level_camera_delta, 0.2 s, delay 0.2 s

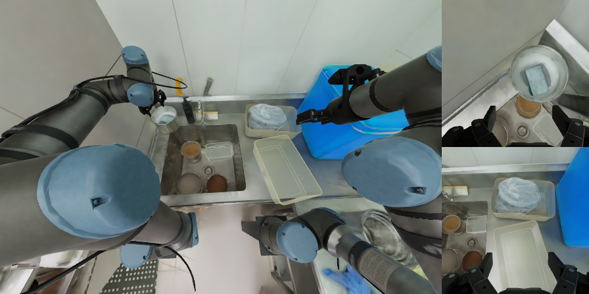R 326 347 305, 1 89 46, 100 -2 1, 88. L -366 507 530, -24 95 18, 59 0 81, 87. Camera 753, 0 87 50, 100 0 0

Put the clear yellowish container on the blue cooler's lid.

L494584574493468500500
